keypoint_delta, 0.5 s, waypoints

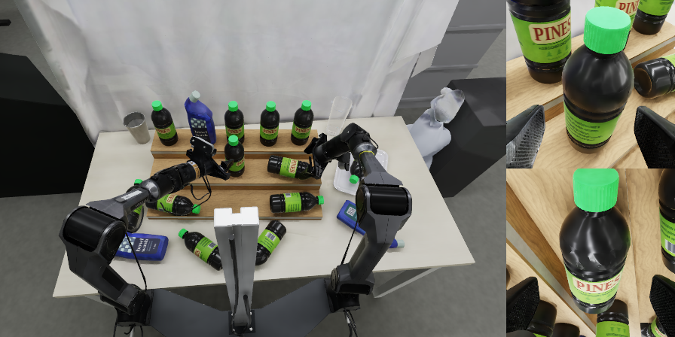R 186 803 563, -47 86 21, -25 10 -96, 86. L -100 759 551, 54 48 69, 80 -3 -60, 68. Camera 976, 0 83 56, 100 0 0

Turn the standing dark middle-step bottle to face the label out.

R500500500501500504499501495 L598400494387549562364543460
